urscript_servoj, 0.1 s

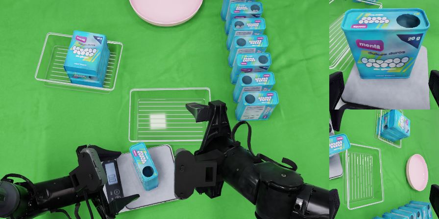R joints 62 73 -51 -46 32 -5, 245 -36 266, 64 43 -64, 72 -6 69, 99. L joints -8 106 -18 65 -57 -8, 230 96 84, 30 -82 -50, -94 -34 -1, 93. Camera 12 29 948, 38 -3 -92, -8 -100 0
servoj([1.0824, 1.2826, -0.8868, -0.7988, 0.5632, -0.0903]) # right
rq_move(2) # right
servoj([-0.1333, 1.8546, -0.3146, 1.1362, -0.9926, -0.1345]) # left
rq_move(18) # left

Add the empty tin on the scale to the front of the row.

servoj([1.0856, 1.2837, -0.8937, -0.8043, 0.5419, -0.1055]) # right
rq_move(0) # right
rq_move(15) # left
